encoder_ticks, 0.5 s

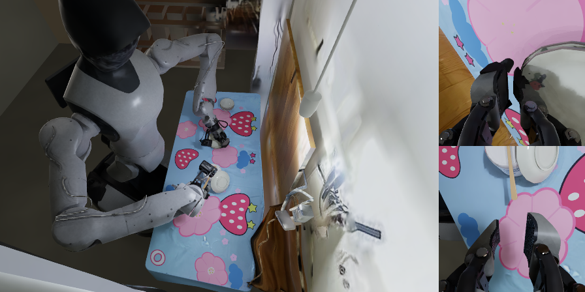R joints 0 -48 -11 -96 -4 -33 47, 359 -42 181, -17 57 -81, 97 -2 -23, 28. L joints 37 -17 22 -116 104 13 -37, 289 302 30, 64 -12 -76, -75 14 -65, 0. Camera 639 -389 1117, -28 50 -82, 87 50 1
2043,1504,1920,950,2002,1673,2583,28,2473,1857,2302,730,3232,2201,1621,0

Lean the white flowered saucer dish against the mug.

2043,1504,1920,950,2002,1673,2583,28,2499,1893,2326,694,3273,2226,1607,0
